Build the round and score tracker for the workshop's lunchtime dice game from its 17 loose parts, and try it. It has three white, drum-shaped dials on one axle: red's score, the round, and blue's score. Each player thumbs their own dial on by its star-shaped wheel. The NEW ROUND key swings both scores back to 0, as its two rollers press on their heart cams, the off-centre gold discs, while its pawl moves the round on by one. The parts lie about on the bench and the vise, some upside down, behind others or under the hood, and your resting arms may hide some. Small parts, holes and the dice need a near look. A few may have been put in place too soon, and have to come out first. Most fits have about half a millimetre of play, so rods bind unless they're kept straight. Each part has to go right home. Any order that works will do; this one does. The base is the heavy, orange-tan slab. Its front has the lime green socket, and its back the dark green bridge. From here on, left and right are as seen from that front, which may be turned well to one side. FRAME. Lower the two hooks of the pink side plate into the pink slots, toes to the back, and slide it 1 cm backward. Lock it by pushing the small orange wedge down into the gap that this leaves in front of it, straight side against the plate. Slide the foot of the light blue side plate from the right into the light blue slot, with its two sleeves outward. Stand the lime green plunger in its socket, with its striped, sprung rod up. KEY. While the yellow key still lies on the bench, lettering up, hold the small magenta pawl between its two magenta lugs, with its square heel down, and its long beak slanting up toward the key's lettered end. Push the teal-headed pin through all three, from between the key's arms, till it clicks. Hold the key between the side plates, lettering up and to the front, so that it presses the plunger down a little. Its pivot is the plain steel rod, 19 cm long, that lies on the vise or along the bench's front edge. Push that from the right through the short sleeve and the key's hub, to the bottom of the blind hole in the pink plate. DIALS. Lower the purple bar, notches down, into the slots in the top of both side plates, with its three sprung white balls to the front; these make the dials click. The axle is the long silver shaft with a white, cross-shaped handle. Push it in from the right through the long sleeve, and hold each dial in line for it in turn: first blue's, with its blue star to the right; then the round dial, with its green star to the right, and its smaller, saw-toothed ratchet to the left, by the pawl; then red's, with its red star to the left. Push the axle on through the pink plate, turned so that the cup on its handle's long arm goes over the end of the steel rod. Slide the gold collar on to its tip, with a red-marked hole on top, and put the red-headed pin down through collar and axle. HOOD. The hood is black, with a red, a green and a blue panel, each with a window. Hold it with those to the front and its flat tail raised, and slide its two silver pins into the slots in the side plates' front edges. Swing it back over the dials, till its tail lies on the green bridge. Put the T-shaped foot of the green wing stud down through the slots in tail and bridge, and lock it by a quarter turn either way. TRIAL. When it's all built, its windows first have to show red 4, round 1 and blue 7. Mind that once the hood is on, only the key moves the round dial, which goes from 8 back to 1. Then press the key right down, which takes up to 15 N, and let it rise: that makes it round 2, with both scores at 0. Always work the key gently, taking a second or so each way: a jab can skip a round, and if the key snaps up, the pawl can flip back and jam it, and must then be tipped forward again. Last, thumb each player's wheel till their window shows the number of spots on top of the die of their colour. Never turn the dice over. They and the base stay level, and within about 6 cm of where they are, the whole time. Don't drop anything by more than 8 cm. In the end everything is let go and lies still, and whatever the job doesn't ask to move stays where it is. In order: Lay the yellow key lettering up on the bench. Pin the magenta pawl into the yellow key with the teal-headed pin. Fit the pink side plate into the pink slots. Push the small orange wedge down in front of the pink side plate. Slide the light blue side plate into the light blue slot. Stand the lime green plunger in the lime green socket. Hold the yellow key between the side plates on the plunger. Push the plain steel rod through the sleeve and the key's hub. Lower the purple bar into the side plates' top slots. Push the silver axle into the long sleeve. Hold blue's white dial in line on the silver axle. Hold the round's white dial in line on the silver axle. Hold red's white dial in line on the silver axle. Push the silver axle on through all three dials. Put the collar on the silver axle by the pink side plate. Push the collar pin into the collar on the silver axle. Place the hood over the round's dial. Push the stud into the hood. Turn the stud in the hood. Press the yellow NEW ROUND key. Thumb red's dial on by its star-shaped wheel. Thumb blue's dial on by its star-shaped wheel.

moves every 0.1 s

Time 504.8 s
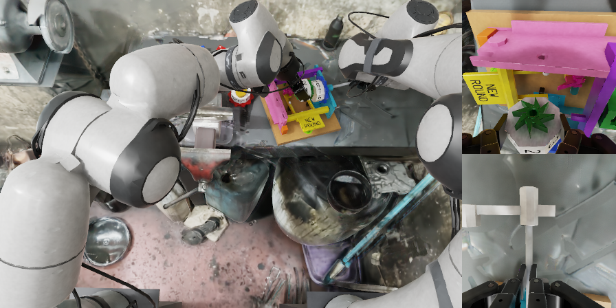C567 R596714399498598519526519405008e584587286 L555708385553585501474515596063e457607294

L499501497
L499500497
L499500497
L499500497
L499499497
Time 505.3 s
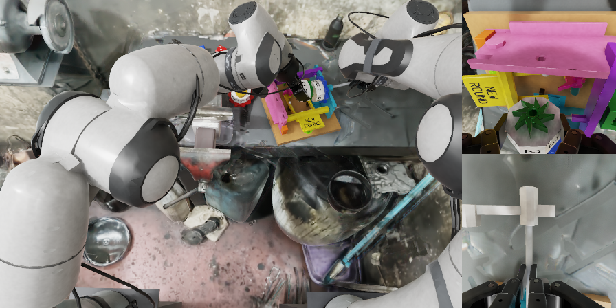C567 R596714399498598519526519405008e584587286 L555709385554584501476514596063e457607295

L499499498
L499498498
L499498499
L499497499
L499498499
L499498499
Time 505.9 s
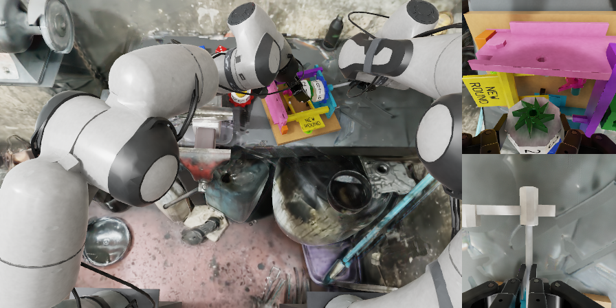C567 R596714399498598519526519405008e584587286 L555709385554584501476514596063e457607295

L499498499
hold
hold
L499503499
L499507499
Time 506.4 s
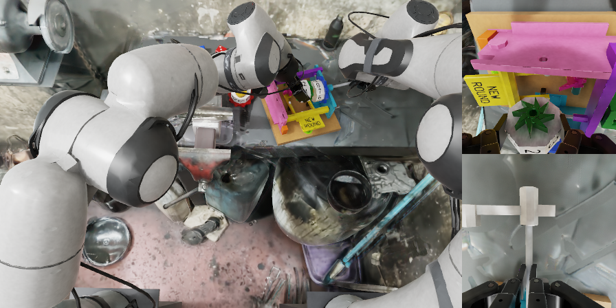C567 R596714399498598519526519405008e584587286 L555709384554584501476514596063e456606294

L500509500
L500511501
L501509502
L502510503
L503511504
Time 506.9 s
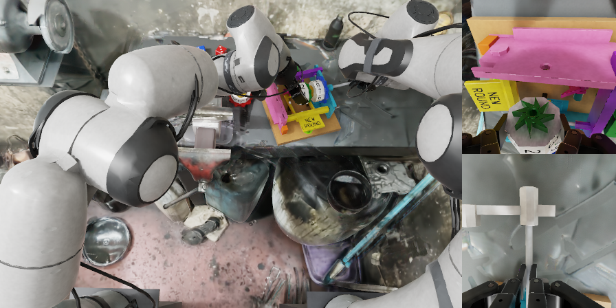C567 R596714399498598519526519405008e584587286 L554710383553585500476515596063e456606294

L503512505
L504514506
L505515506
L505516507
L505514508
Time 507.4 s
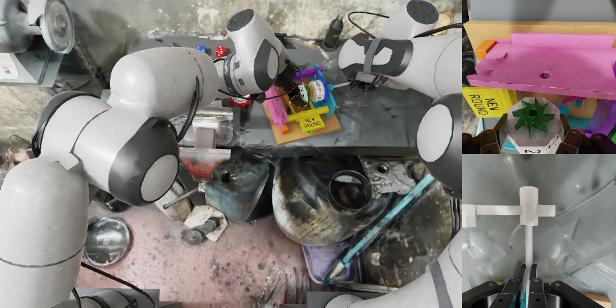C567 R596714399498598519526519405008e584587286 L553713383553585500476515596063e456607295

L506512509
L506510510
L506509511
L507508513
L508507513
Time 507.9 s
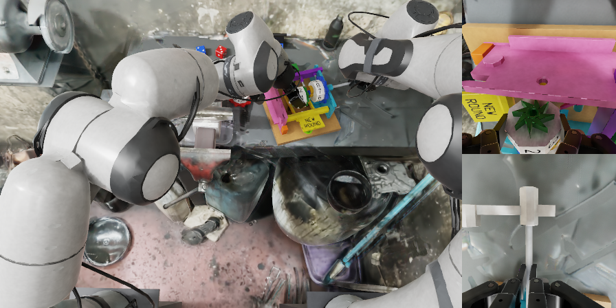C567 R596714399498598519526519405008e584587286 L553715383553585500476515596063e457608295

L509507514
L510507513
L509507512
L509507510
L508507509
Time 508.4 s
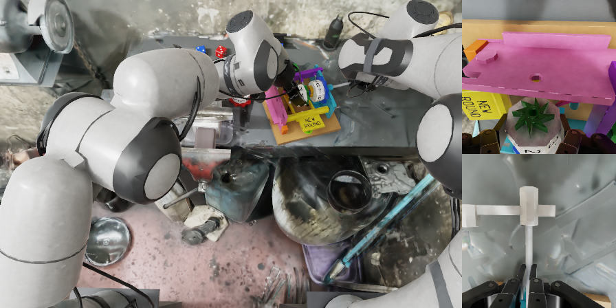C567 R596714399498598519526519405008e584587286 L554715385554584501475514596063e457610296

L508507508
L507505507
L505503507
L502502507
L499502507
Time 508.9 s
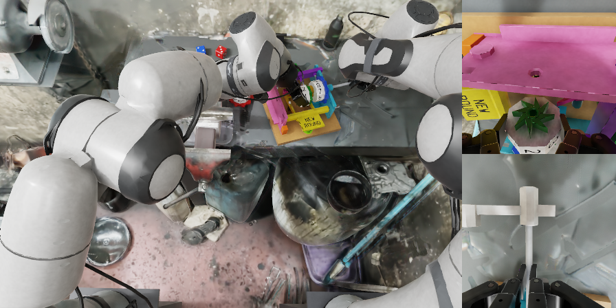C567 R596714399498598519526519405008e584587286 L556716385555584500476515596063e458612297

L498502506
L498500505
L498497503
L498495502
L498495500
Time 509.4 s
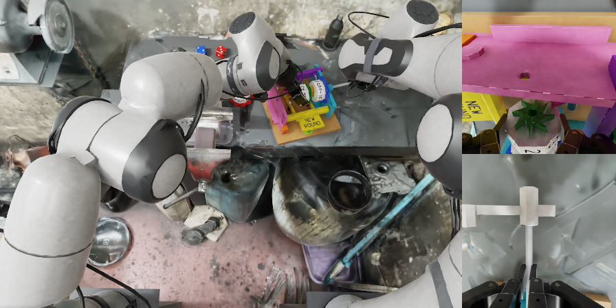C567 R596714399498598519526519405008e584587286 L556717387554584501476514596063e458614297

L498496499
L498498498
L498498497
L498498497
L498498498
L498498498
L498499498
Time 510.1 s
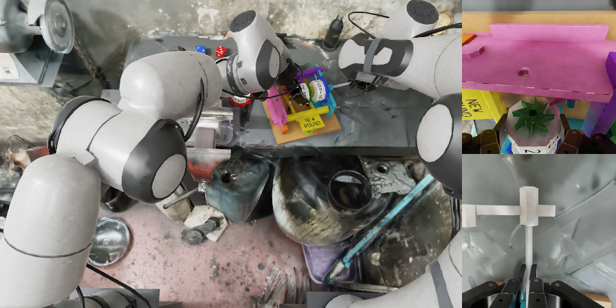C567 R596714399498598519526519405008e584587286 L556716387554584501477514596063e458614297

L498500498
L498500498
L499501497
L499501498
hold
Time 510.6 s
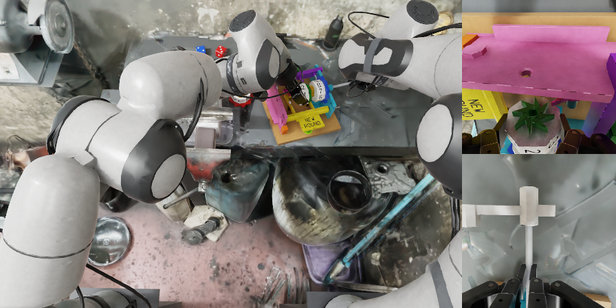C567 R596714399498598519526519405008e584587286 L556716387554584501476515596063e458613297

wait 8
R497500500
R495500499 L500499501
R494500499
R492500499
R491500498
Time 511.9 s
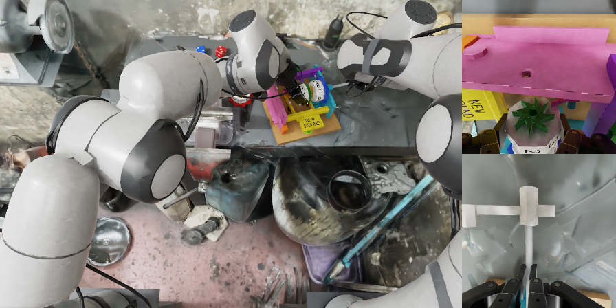C567 R594714398498598519527519406008e584587286 L555716387554584501476514596063e458613297

R490500498
R489500497
R488500497
R487500497
R487500497
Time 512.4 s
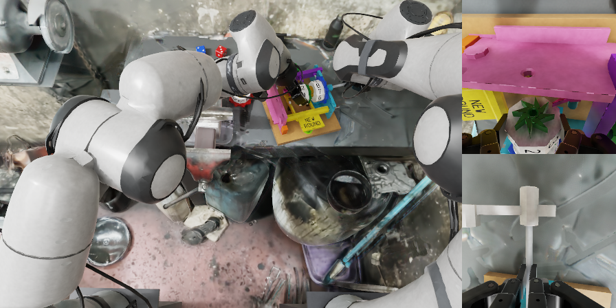C567 R591714398497598519528519406008e582586285 L555716387554584501476514596063e458613297

R488500497
R489500497
R490500497
R490500497
R490500498
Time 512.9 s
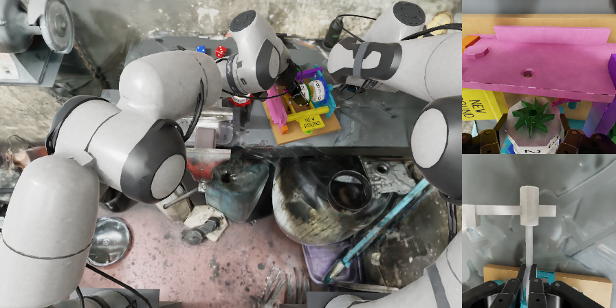C567 R587714396497598519528519406008e581586285 L555716387554584501476514596063e458613297

R489500498
R489500497
R492500498
R493500499
R495500499
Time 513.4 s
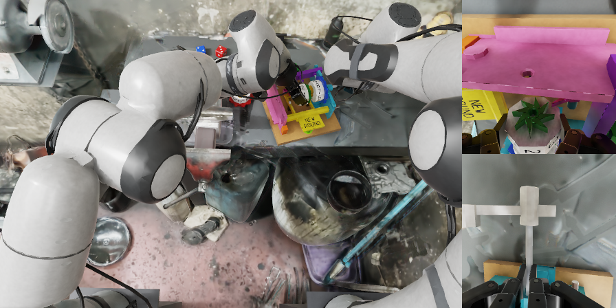C567 R585714396497598519527519406008e580585284 L555716387554584501476514596063e458613297

R496500499
R496500500
R497500500
R498500500
hold
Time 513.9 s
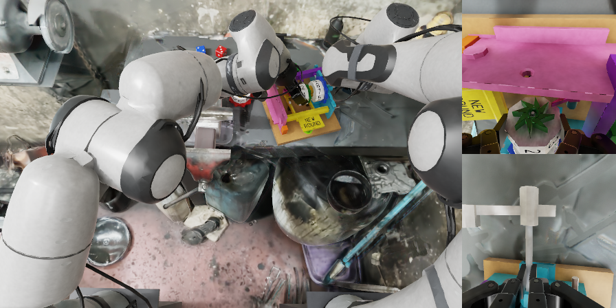C567 R584714395497598519526519405008e580585284 L555716387554584501476514596063e458613297

hold
hold
hold
hold
hold
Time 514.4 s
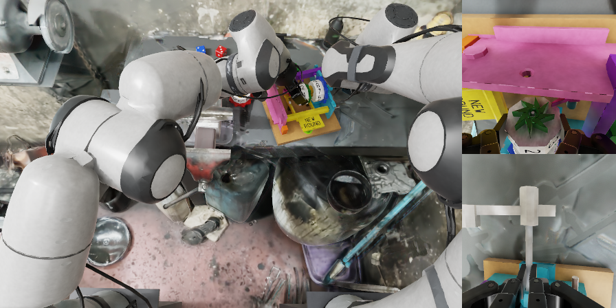C567 R584714395498598519526519405008e580585284 L555716387554584501476514596063e458613297

hold
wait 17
L500500500499499500514
L500501500499499500512
L500501500499499500512
L500501499499500500505
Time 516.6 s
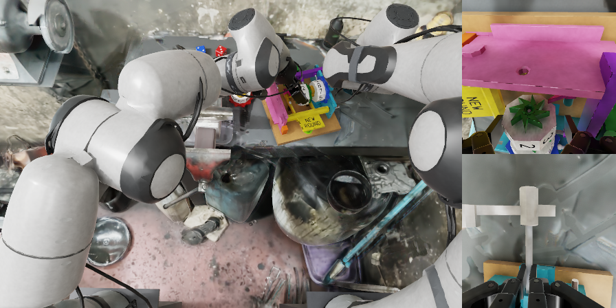C567 R585714396498598519526519405008e580585284 L555715388554584502476514596075e458613297

R497500501 L501504496
R496500501 L502504494
R496500501 L501504495
R496500501 L501503495
R496500501 L501501496
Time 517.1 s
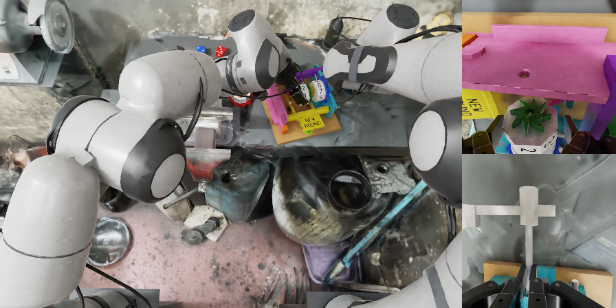C567 R585714396498598520526519405008e580585284 L555716388554584501476515596075e458613297

R496500501 L500500497
R496500500 L500500498
R496500500 L498498498
R496500500 L496496498
R497500500 L490486498
R497500500 L483477498
R498500500 L479457497
L475441495
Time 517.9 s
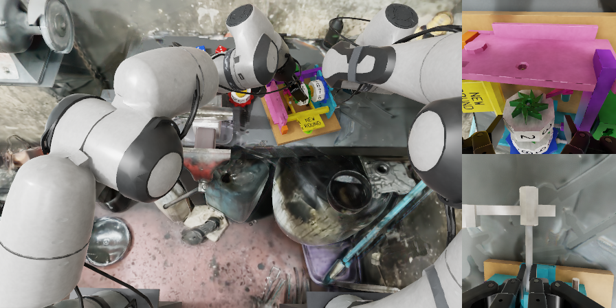C567 R585714396498598520527519406008e580585284 L554711389555584502475514596075e457611297

L477451492503506502500
L479467490506511503500
L481486489509517505500
L483498489510520505500
L484502492512523505500
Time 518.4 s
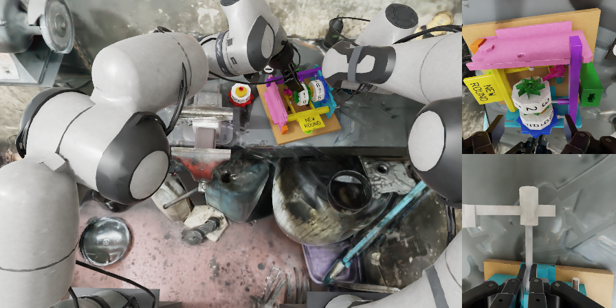C567 R584714396498598519526519405008e580585284 L550701389552585502489505599075e453604294

L484500494513524504500
L484498495513525504500
L484497496513526504500
L484497496513526504500
L485496496513526504500
